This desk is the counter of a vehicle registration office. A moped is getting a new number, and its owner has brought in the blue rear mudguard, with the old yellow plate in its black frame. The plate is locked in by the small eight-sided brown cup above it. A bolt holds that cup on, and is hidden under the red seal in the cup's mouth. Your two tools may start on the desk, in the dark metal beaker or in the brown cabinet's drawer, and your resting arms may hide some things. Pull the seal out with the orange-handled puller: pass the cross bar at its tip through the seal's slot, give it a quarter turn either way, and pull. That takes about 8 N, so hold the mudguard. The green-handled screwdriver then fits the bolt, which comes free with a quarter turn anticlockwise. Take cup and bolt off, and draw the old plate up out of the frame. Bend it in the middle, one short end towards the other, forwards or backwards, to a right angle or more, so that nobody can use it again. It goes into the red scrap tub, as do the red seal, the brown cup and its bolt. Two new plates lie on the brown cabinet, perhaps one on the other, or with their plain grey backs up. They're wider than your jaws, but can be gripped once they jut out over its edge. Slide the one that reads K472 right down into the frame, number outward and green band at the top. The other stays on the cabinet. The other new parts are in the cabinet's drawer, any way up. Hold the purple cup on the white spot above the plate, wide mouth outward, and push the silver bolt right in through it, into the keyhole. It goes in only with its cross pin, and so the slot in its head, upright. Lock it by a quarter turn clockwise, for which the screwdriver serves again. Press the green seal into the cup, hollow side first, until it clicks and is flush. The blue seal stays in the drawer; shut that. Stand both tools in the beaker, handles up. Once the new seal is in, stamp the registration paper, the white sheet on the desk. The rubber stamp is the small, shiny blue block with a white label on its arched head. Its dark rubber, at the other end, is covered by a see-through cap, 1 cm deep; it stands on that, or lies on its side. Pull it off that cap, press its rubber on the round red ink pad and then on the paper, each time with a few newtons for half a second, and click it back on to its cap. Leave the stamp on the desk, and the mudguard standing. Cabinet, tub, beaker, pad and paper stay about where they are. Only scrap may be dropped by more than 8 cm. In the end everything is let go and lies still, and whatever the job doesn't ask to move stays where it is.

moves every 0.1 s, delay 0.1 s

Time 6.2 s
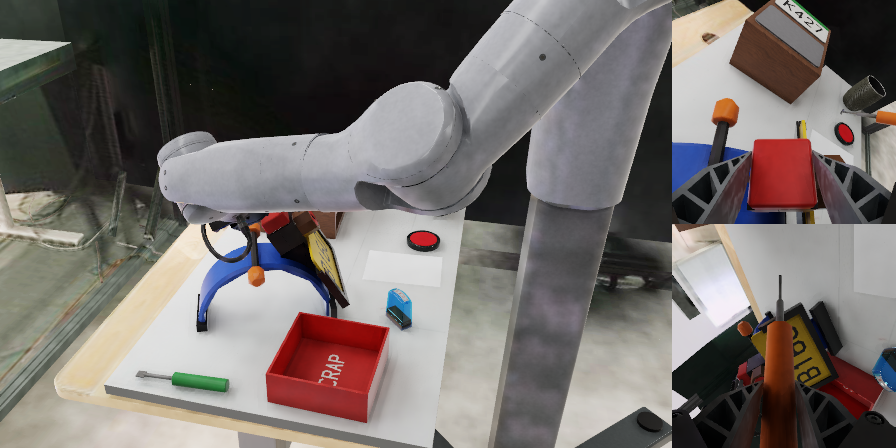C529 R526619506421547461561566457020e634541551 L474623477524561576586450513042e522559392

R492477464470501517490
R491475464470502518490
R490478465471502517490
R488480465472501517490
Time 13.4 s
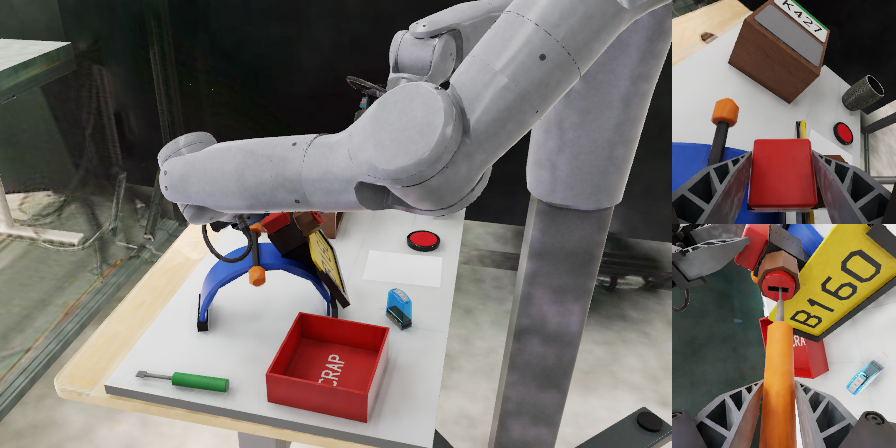C529 R513612480464568436538573556020e602550561 L475623477524561576585450513042e522559392

R513493502e505484510
R511494502e504485509
R509496501
R506497501
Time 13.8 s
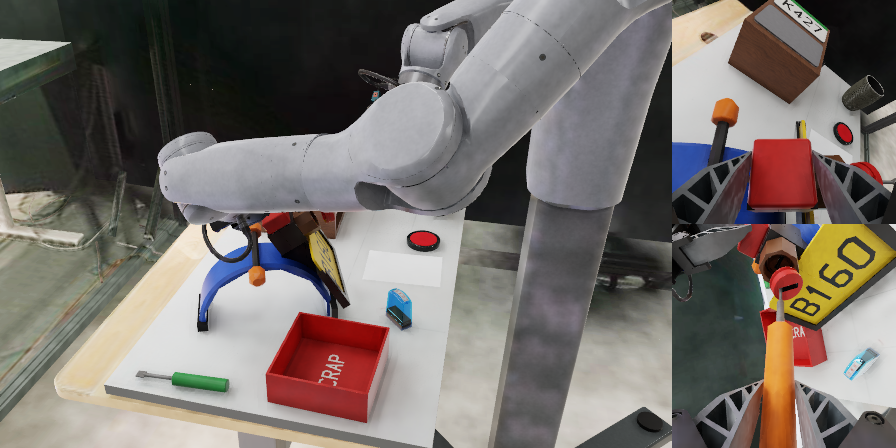C529 R519609481464568436538573557020e604544564 L475623477524561576585450513042e522559392

R503498500
hold
hold
hold
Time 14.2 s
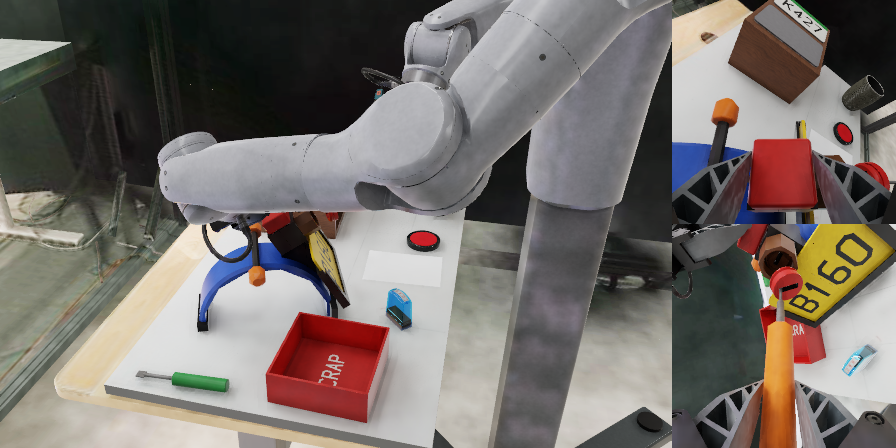C529 R519608480464568436538573557020e605543564 L475623477524561576585450513042e522559392

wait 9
L500501499500500501517
L500501499500500501517
L498498496500500500514
L496492494
L493486488
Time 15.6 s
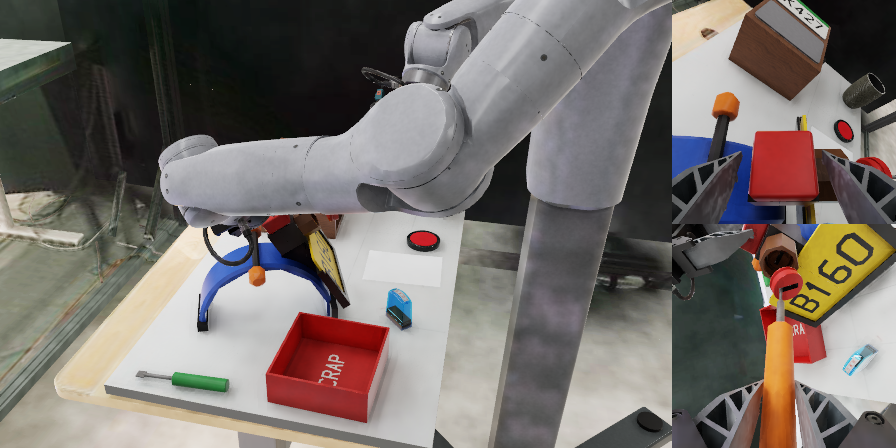C529 R519608480464568436538573557020e605543564 L475624475525561575585449514057e523558391

L491481485
L492475487501502503489
L493472490501505505489
L497470498501510507494
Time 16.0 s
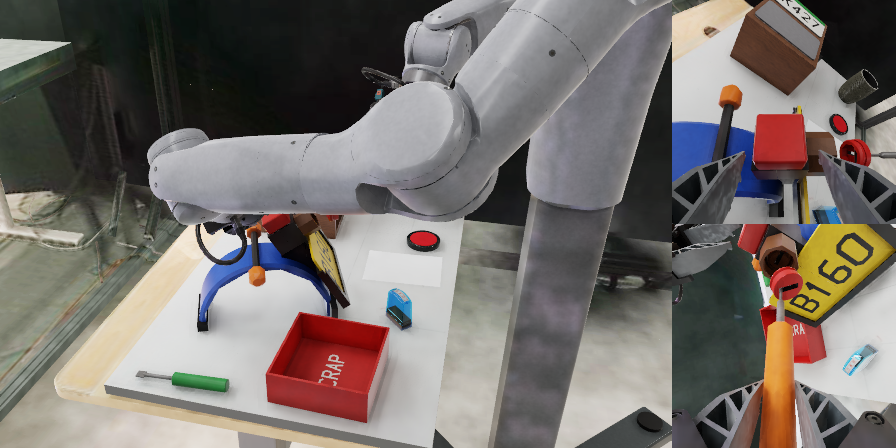C529 R519608480464568436538573557020e605543564 L474618469526562574586450511048e522556387

L502471503501514508500
L505475507502517509500
L505481507502518510500
L508485508501523512500
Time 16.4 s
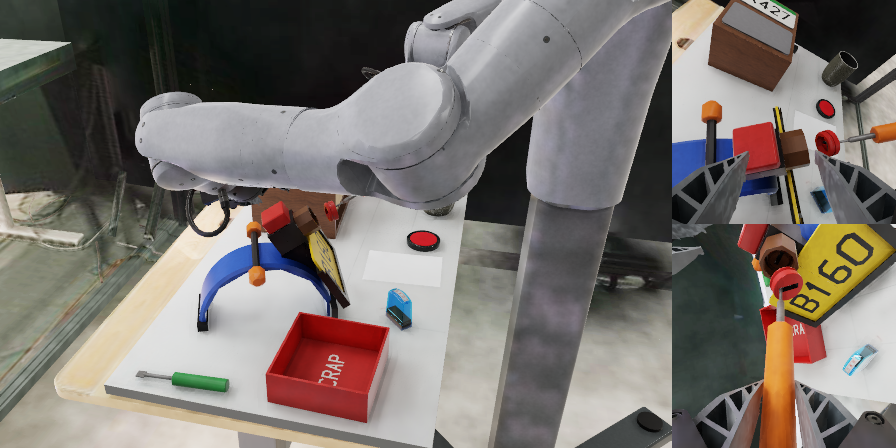C529 R519608480464568436538573557020e605543564 L477610469535565568591460491047e518551387

L511486510501527514500e481479512
L513487512501531516500e479476515
L515490510501535517500
L517492512501537518500
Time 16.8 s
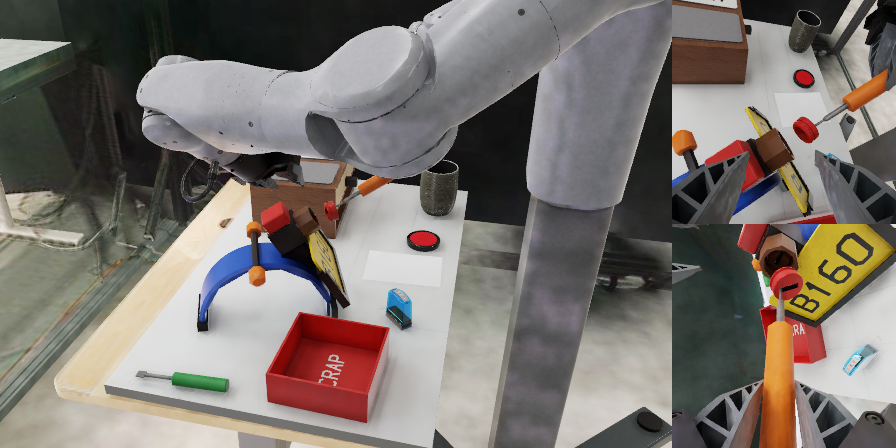C529 R519608480464568436538573557020e605543564 L483608471546572552587476456047e512546391

L517494512501536517500
L515496512502532515500e487480516
L513498511502528513500e488479513
L509502506500523512500
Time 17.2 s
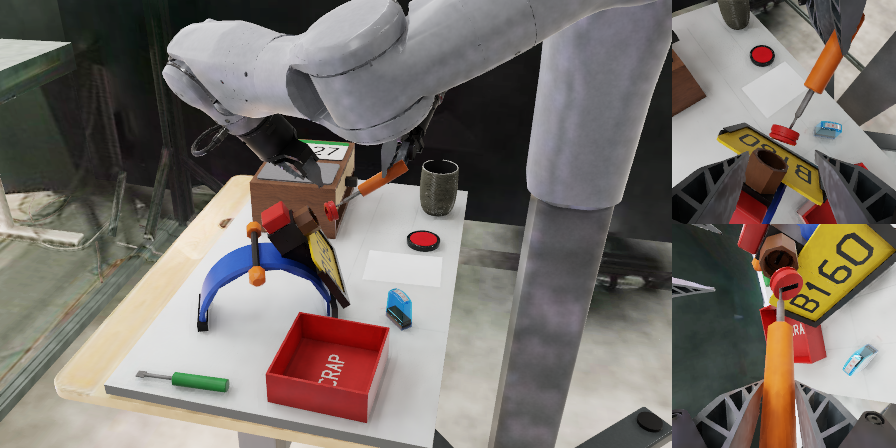C529 R519608480464568436538573557020e605543564 L491609475549583527556494417047e508540399

L507504507501518510500
L506508507501515507500
L506510507501513506500e494488511
L504509507501510505500e493485509
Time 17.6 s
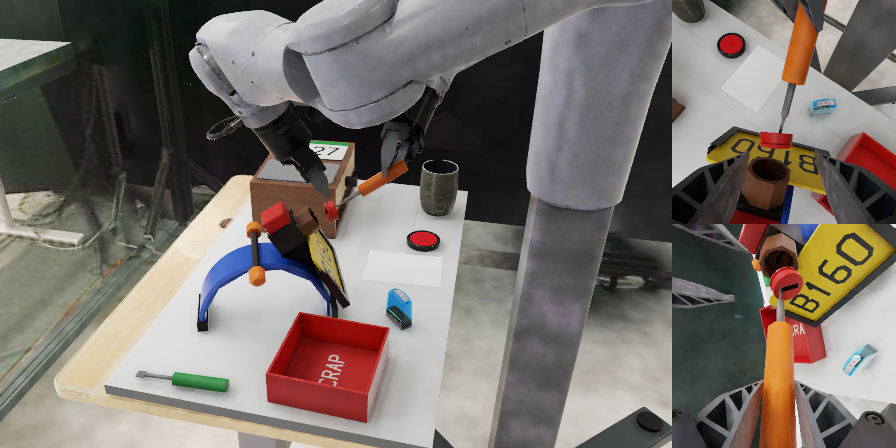C529 R519608480464568436538573557020e605543564 L494613476545588518539499408047e506538402

L501507502500509505500
L500501503501505503500
L499497503
L499496503
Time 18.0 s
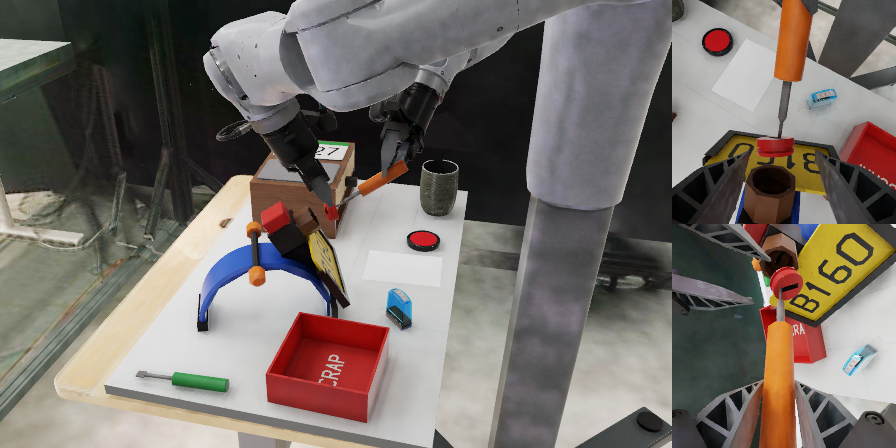C529 R519608480464568436538573557020e605543564 L495617477542590514531500405047e505535404

L498496503
L498496503
L498496503
L498496503
L498496503
L499496502
L499497502
L500498501
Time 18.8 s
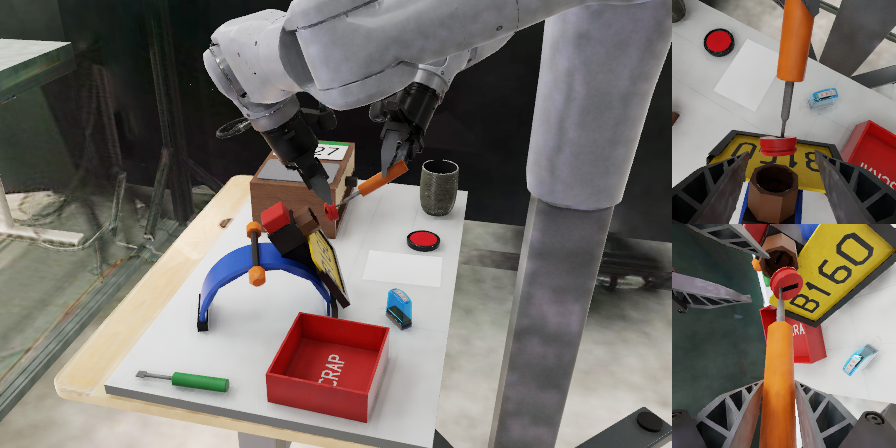C529 R519608480464568436538573557020e605543564 L495616477542590514530501405047e505535405

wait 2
L502504502
L504509503499499500500
L507514503
L511519502498499499500e500500508
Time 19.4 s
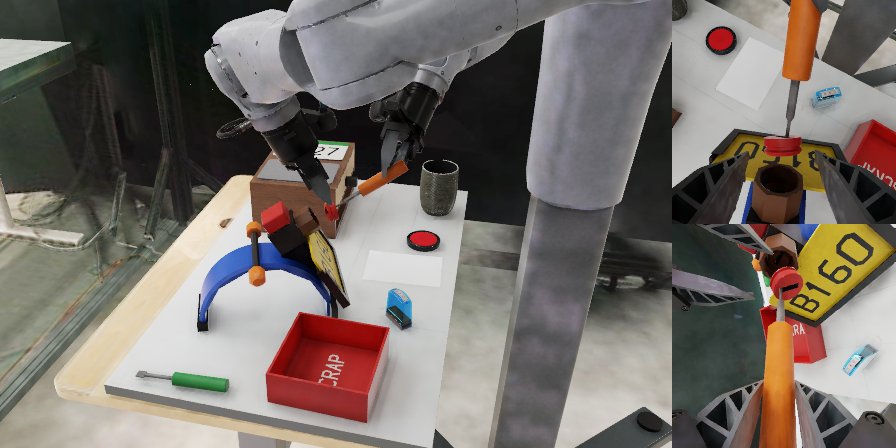C529 R519608480464568436538573557020e605543564 L495618479541590514531501405047e505535406

L510516501e499498507
L504510499497499500500
L501504501499499500460
L501502501500500500460
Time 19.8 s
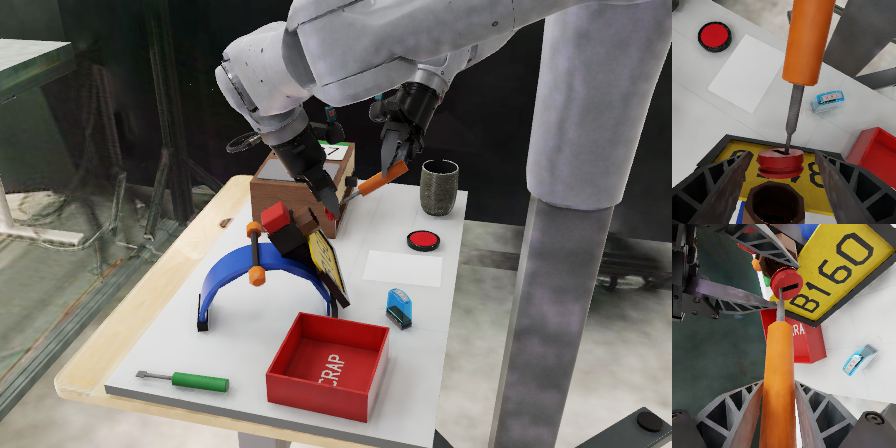C529 R519608480464568436538573557020e605543564 L498623479541590513532499405032e505535408

L501501500500500500468
L501500500500500500469e497493502
L501500500500500500469e497493502
hold
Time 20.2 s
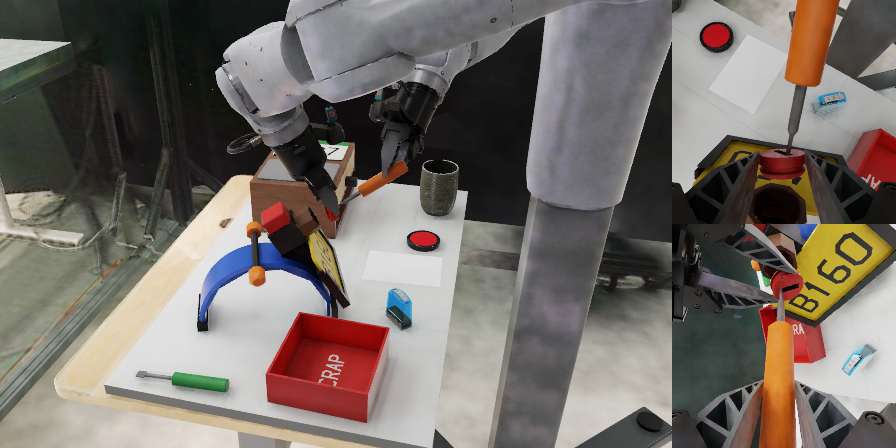C529 R519609481465568436538573557020e605543564 L498623479541590513533499405032e504534408

hold
hold
R500500500491506499490 L500499499506504499490
R500499499482511498490 L500498499512508497490
R502501500479513496490 L500499498513507495490
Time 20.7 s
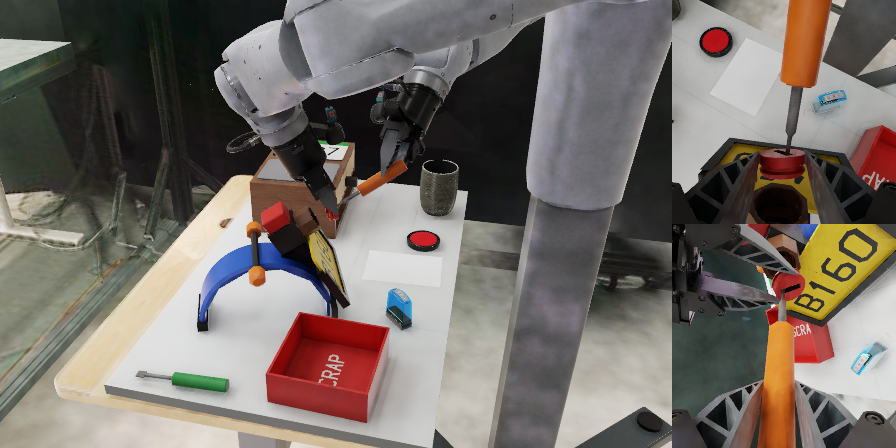C529 R519608480461562432541578547020e606543564 L498622479543589516527504404032e504534407

R503502500479513496490 L502502498513506493490
R503503500479513496490 L502502499512503491490
R502503500479513496490 L502502499511501490490
R502503499479512496490 L502502499510499490490
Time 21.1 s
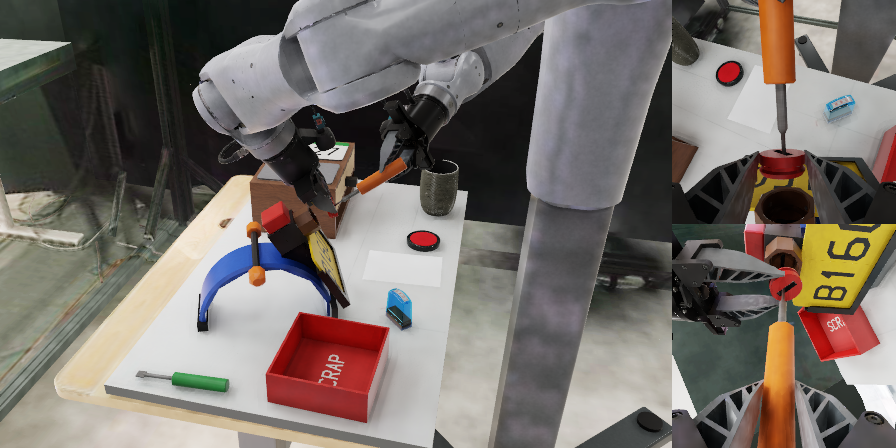C529 R518607480448538424551585508020e612544562 L498621479554578530520522405032e506537404

R502503499479513496490 L502502499510497489490
R502503499479513496490 L502502499509495490490
R503503499478513496490 L502503499507494491490
R502503499478513496490 L502502499506494495490
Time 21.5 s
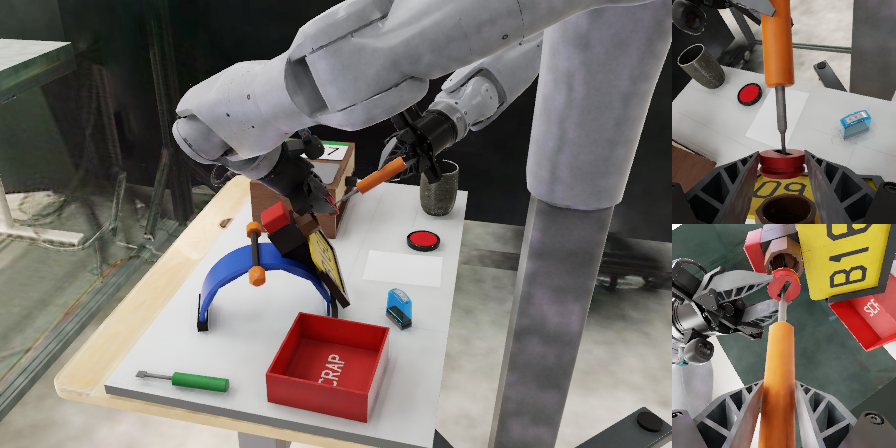C529 R518606481436520425553581476020e615548558 L498620479562567541527531409032e507540404

R502503498478513496490 L501503498506494499490
R503503497488507498490 L503502498504497499490
R504503497497502499490 L503503498
R503501499 L502501501
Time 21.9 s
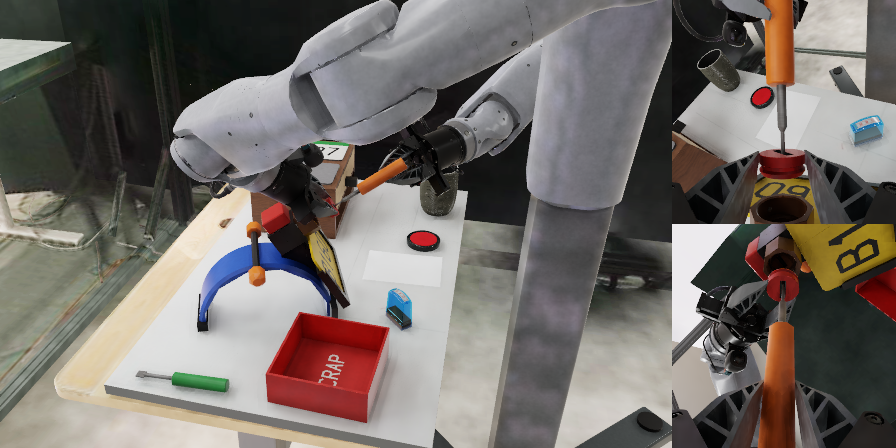C529 R518606480427505432550571451020e619553552 L498621479560563549533536413032e508542400

R504501499 L502501500
R504500499496501499490 L502501500502499500490
R504500499492504498490 L502501500503498500490
R504501498502498500490 L502502499499500499490
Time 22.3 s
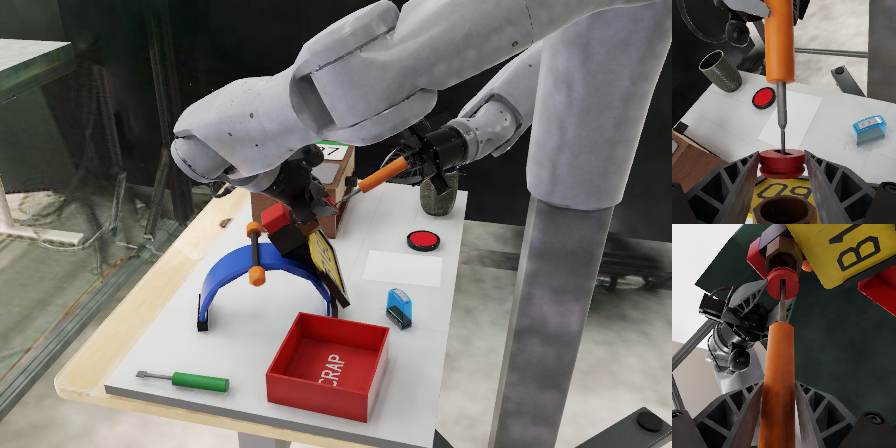C529 R519606481424502434549568446020e619553553 L498620480560562551533539414032e508542400

R505503497514491501490 L502502499495502499490
R503500500507495501490 L500501501498500499490
R502498501496502500490 L498499502502499500490
R506498499495503499490
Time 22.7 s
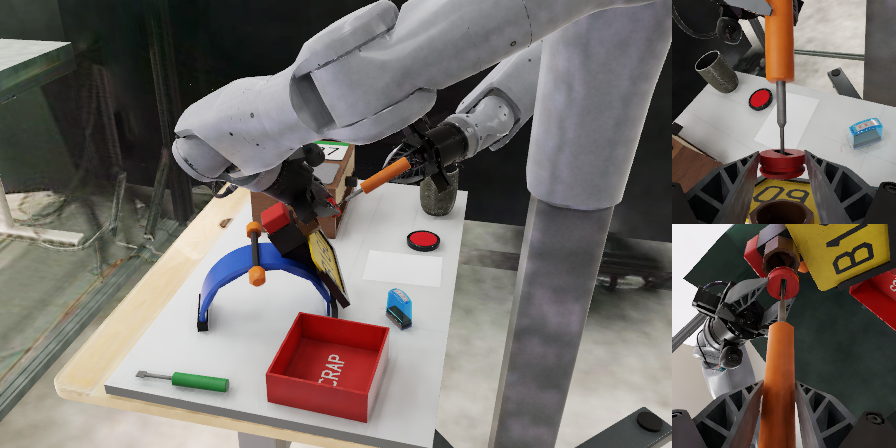C529 R519606481428507431551573454020e619551554 L498621479561563548533536413032e508542401

R509497498
R512495500
R514494501e502486510
R510497501 L501502499
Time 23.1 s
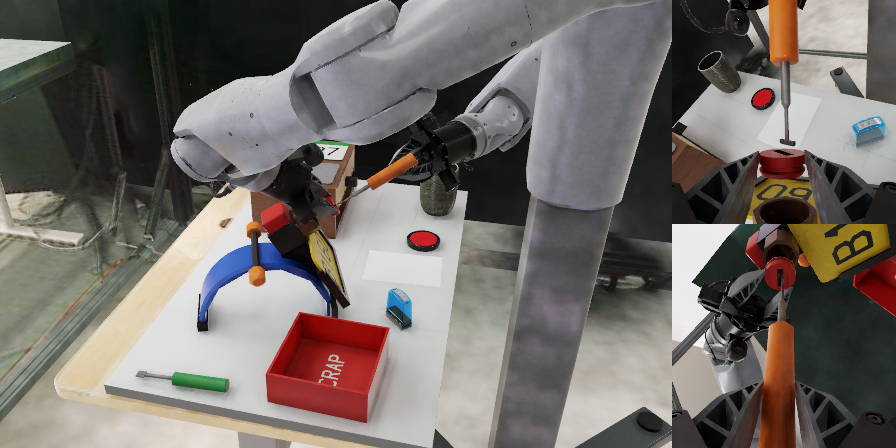C529 R523603481426505433550571450020e621549554 L498621479561562549533537413032e508542401

R506500499
R502501499
hold
hold
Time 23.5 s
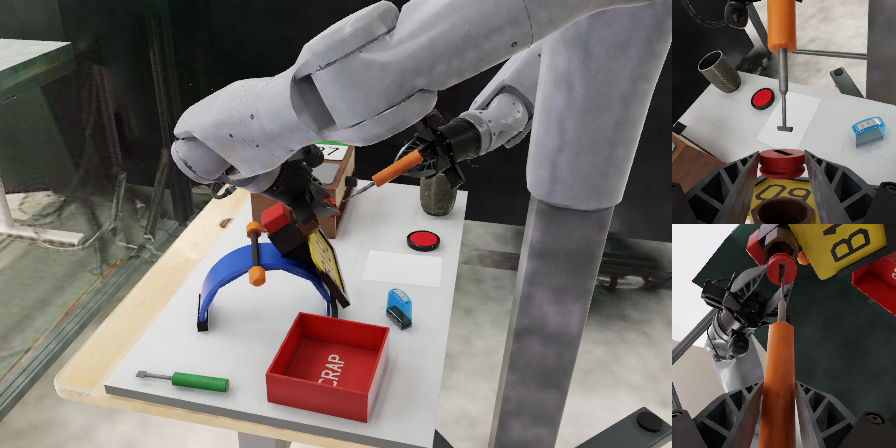C529 R524603481427505432551571451020e621547556 L498621479561562549533537413032e508542400

R507497500 L499492494497501502490
R513493501 L497484489494501504490
R521499509510496503490 L491474483492503507490
R525506517520492507490 L490470479491504509490
R524515525529489510490 L490479479493503510490
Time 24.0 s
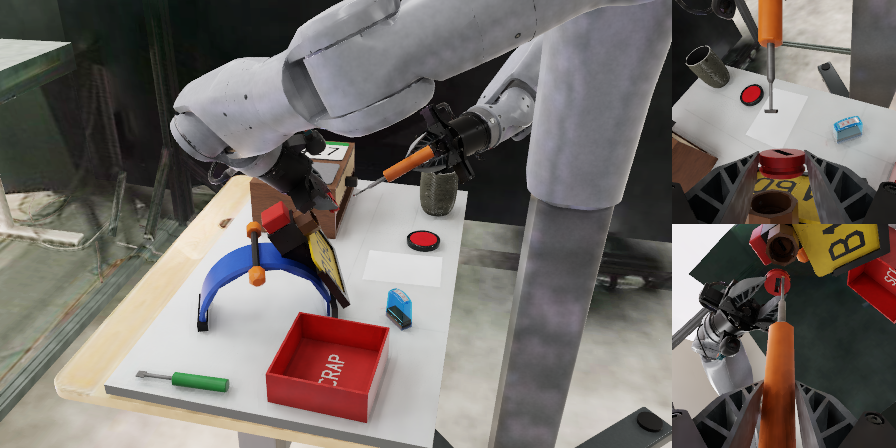C529 R531602484430511430548580464020e621540560 L497614473557572540528529409032e507536393

R522520528534488512490 L491490479495503511490
R520519530534487513490 L492504475496502512490
R521517529533486512490 L492511473497502513490
R521516532533485512490 L493522467498502515490
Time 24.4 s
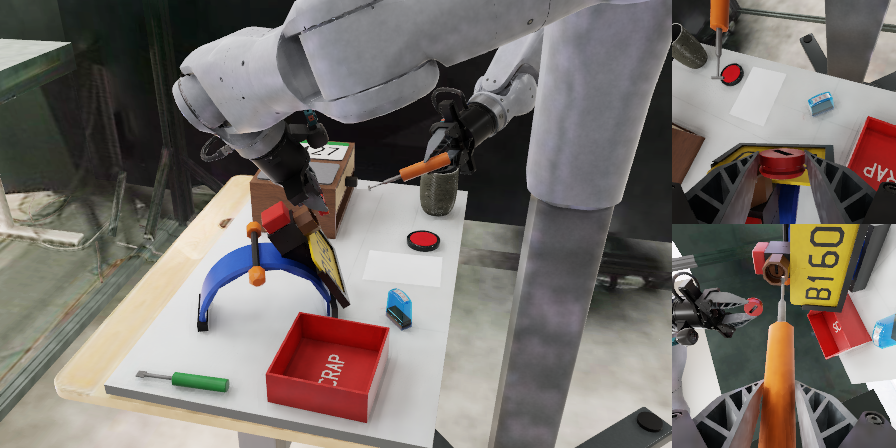C529 R539610496438533429532593515020e615526568 L493615463545583534520527406032e508532383

R521515534533483513490 L493530465499502517490
R522514539535481513490 L497540461499501516490
R523513542536479513490 L499544461500501516490
R524511543537477513490 L500543463500501515490
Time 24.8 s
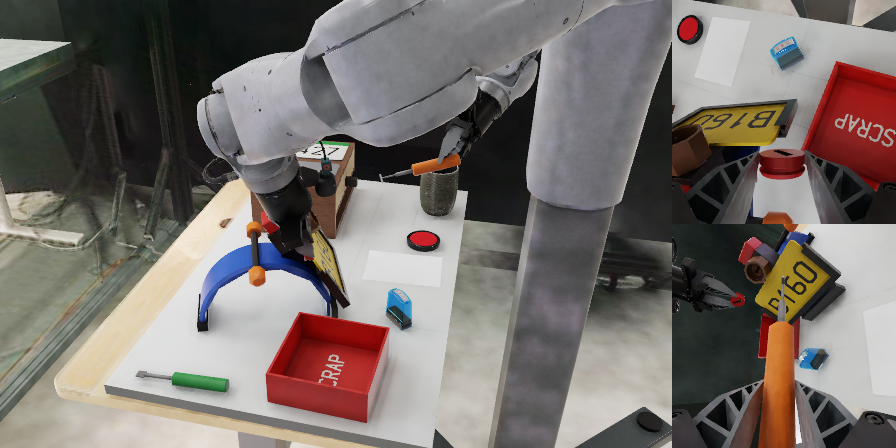C529 R546615509445552435507580559020e607512572 L489627450524591533511531405032e513532373

R522509544537477513490 L501540467500501514490
R520507543535477512490 L501539469500501513490
R517505541534477512490 L501539468500501513490
R513503538533478511490 L501534472500501511490e517512488
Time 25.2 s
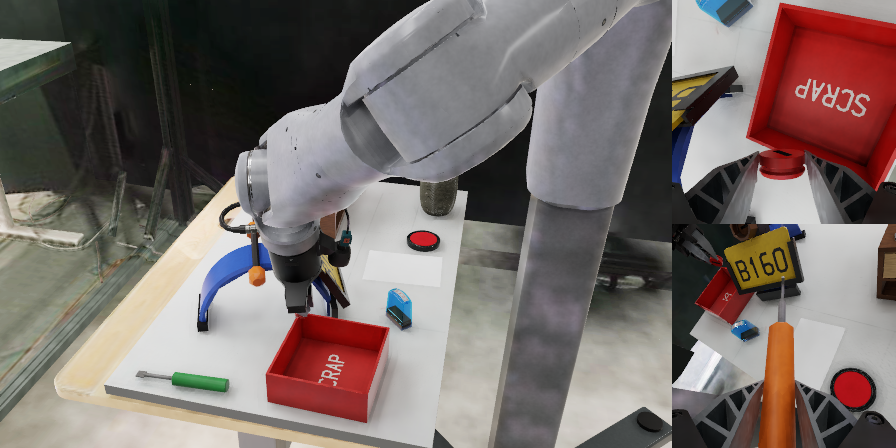C529 R553619527451572452468537587020e595497573 L487643437503594533502533406032e520535365

R511502535532479511490e489482496 L502530475499501509490e515512491
R506500533531478511490e494486496 L500522483500500507490
R501498532530479511490 L501515488500500505490
R499495532532477511490 L501508493500500502514
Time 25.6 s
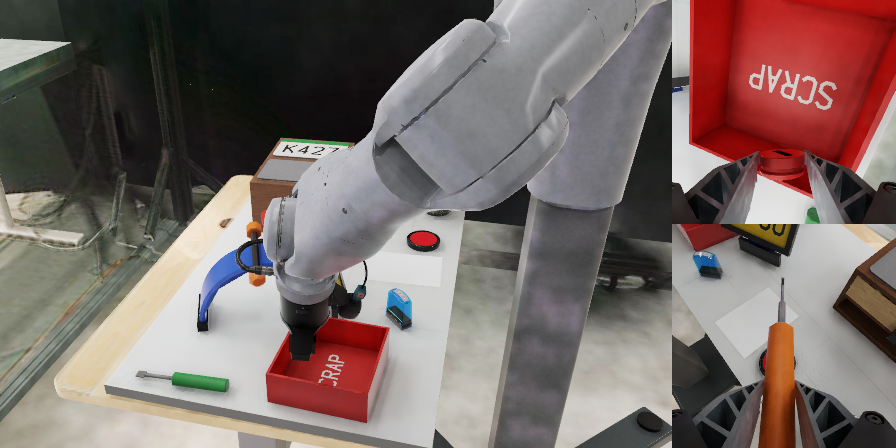C529 R557620542450582473438488577020e589490571 L486653429491594533496533406032e525539361

R500494532534474510490 L502504497500500500513
R500490531533474509490 L501501499500500500510
R502488530532475508490
R504486528531475506490 L501493499
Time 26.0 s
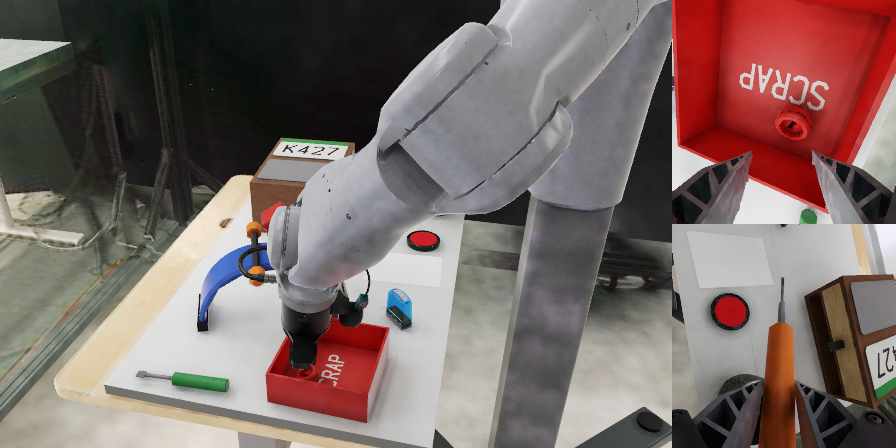C529 R556616557442581496421444526020e585486570 L486655428490594533496533406043e526539361

R505484526530475505490 L501485500
R504483523529474504490 L483480500497500505491
R505485520529474503490 L465478502494501511491
R504489515530471503490e494503500 L452484504492502515495
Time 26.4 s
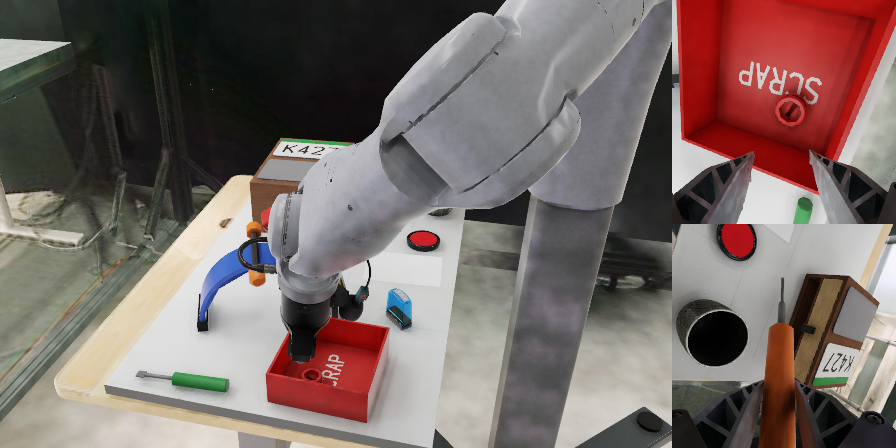C529 R556610566435576506425439475020e581485569 L484651426487595529495529404037e526538360

R505494510530469502490e494508502 L448490505491503517500
R504500505530467502490 L445502504491503517500
R504505500530465501490 L447512503491503517500
R505508497529465500490 L455518502491502514500
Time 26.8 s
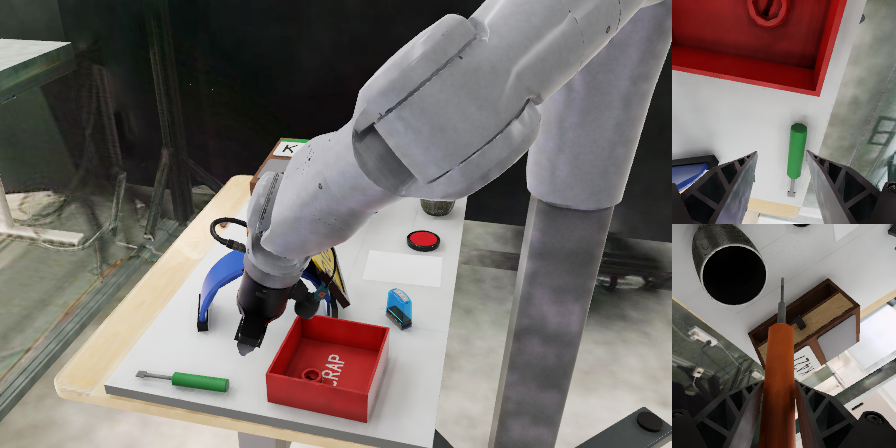C529 R557607569428569507454460421020e578487569 L463649426465592517486513402035e521540367

R505508496527466500490 L465519503493502511500e494521530
R499512499528468503490e552506508 L477516502495501508500e499518522
R496517499529466505490e544516508 L486513501497500505500
R496530501523475505490e547530509 L493506502
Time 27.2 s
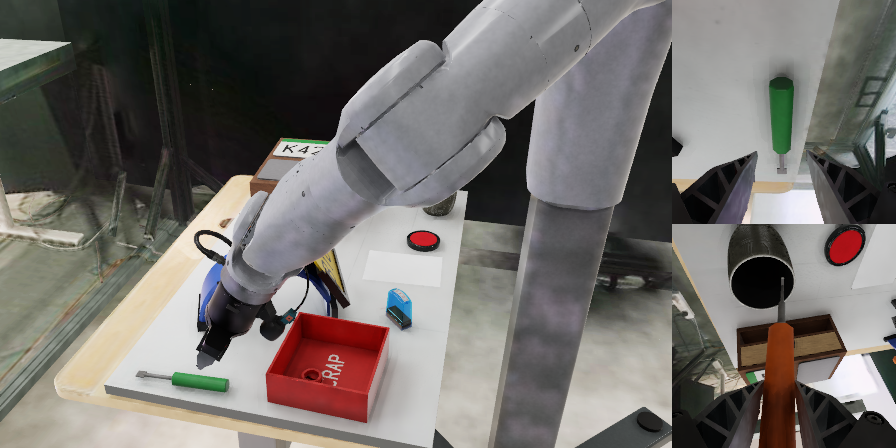C529 R560612567429571498488485402020e588492571 L449656427451587509482501402035e519546377

R497541502516484505490e550541508 L498502502
R498547502508493504490e549548505
R499543501501501503490
R499535499
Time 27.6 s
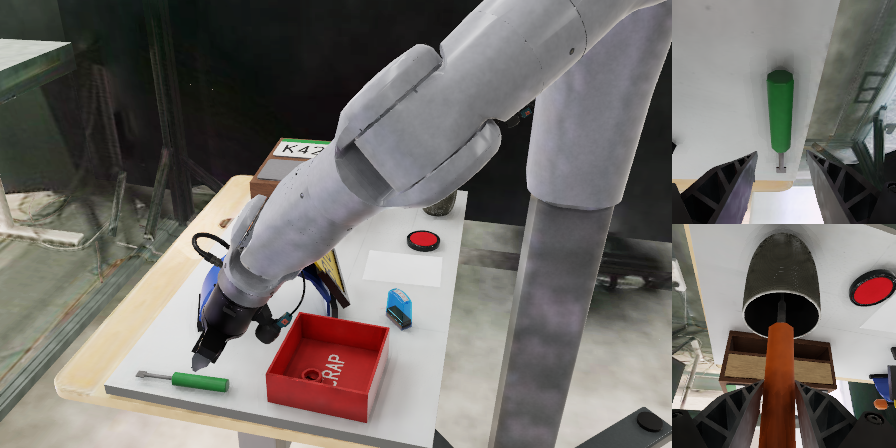C529 R560627568428569497503499400020e602504573 L448656427451587509482500402035e518547379

R500531500
R500523500
R499517500
R498511500
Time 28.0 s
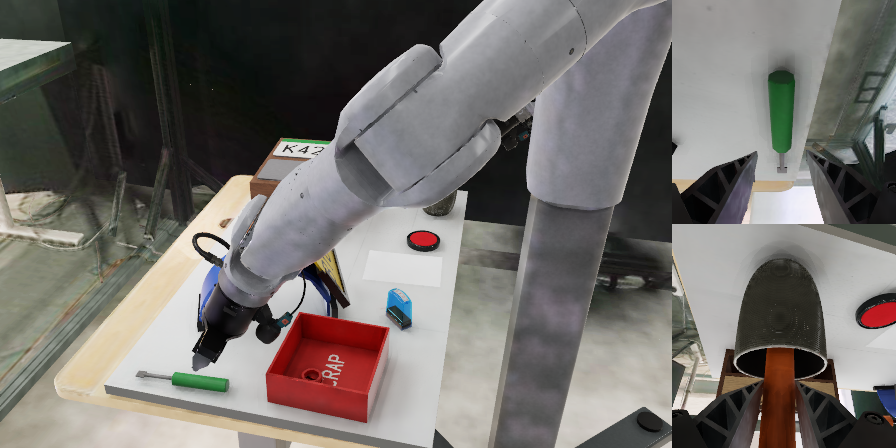C529 R561639568427568498502499400020e611516572 L448657427451587509482500402035e518547379

R498507500
R499503499500500500514
R499501499500500500513
R499500500500500500511
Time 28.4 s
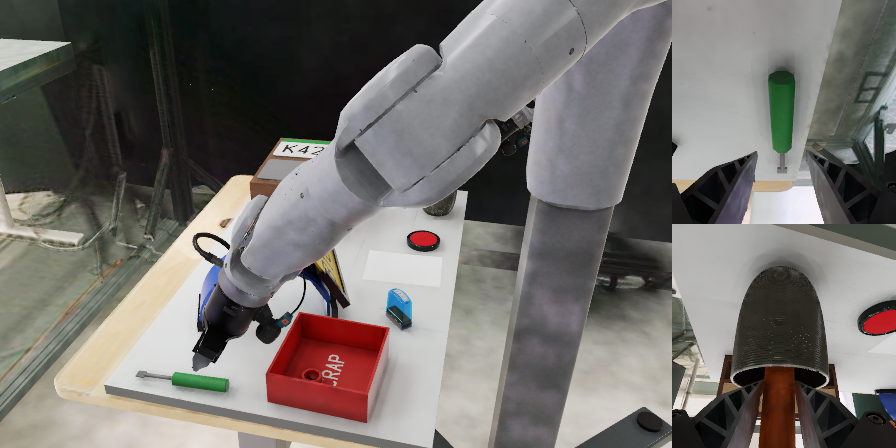C529 R561640568427568498502499400030e612518571 L448657427451587509482500402035e518547379

hold
R506493500
R513486500
R520484500
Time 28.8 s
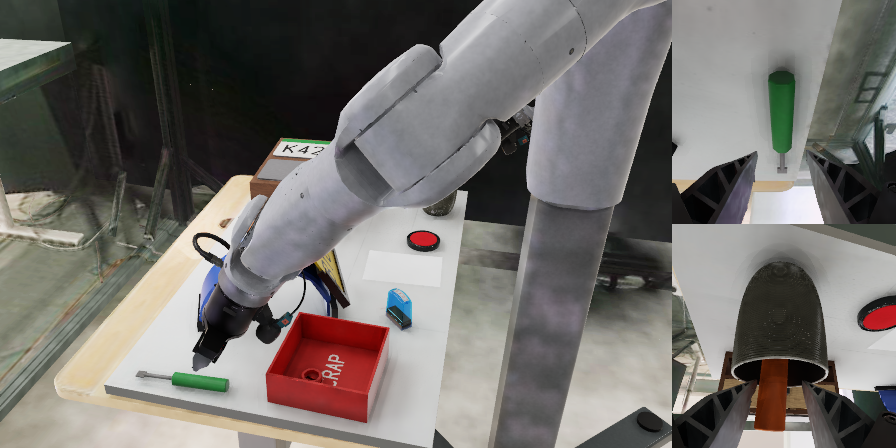C529 R562637568426567498501499400032e611516571 L448657427451587509482500402035e518548379

R521484501
R514491501
R506498500
hold
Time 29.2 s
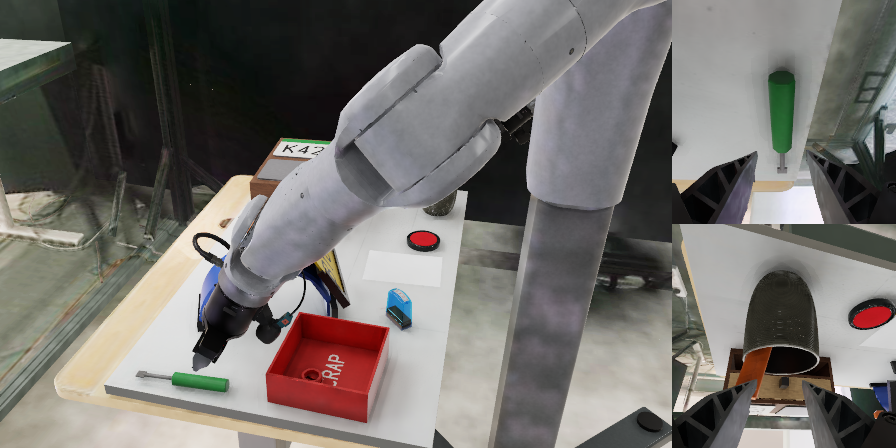C529 R567633568427568498502499400032e608511572 L448657427451587509482500402035e518548379

hold
hold
R497496492497503498505 L496505500499500499500
R494491484493506496505 L491510501499500498500
R490487475488511494500 L487516503499500496500
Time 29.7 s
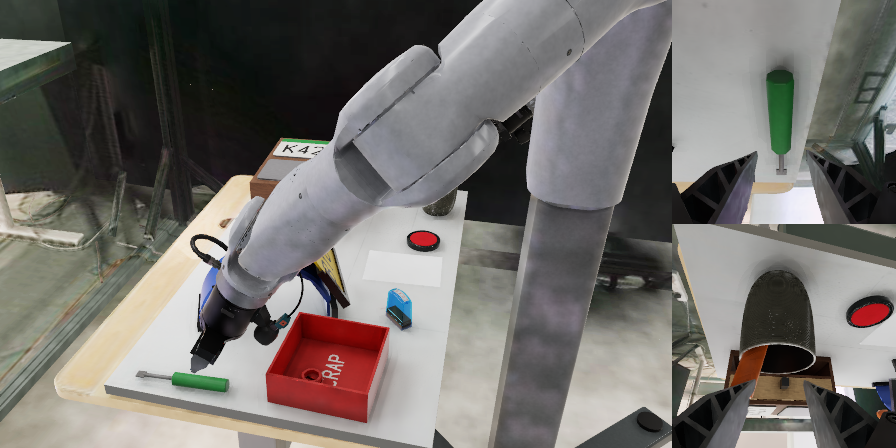C529 R567633566428569499498496400035e607510573 L447658427452587509482500402035e518548381

R488485470485515492500 L484521503499500496500
R488488473481521491500 L485519502
R490492479478526489500 L491517501
R492495486481524491500 L495513500
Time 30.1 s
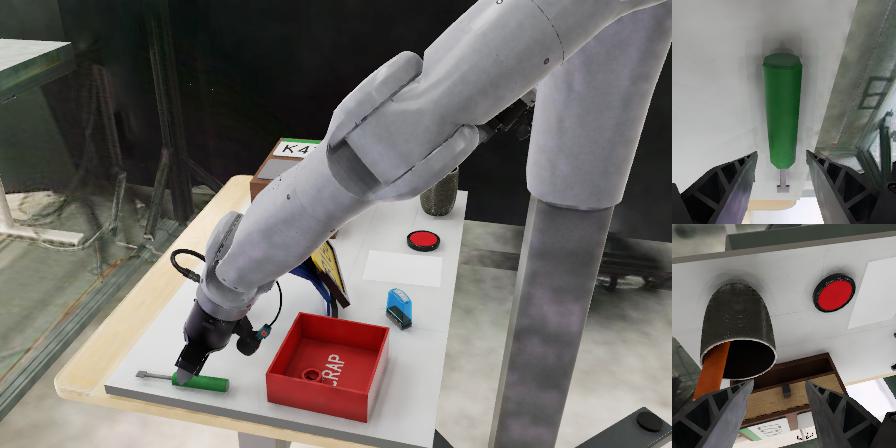C529 R564629555440580500462471412036e600501573 L441666428455589508482500402035e517553393

R492497491484521493500 L497509500
R495499495488515495500 L499505500500500500465
R494498497492510497500 L500502499500500500465
R497499499497505498500 L500501499500500500481
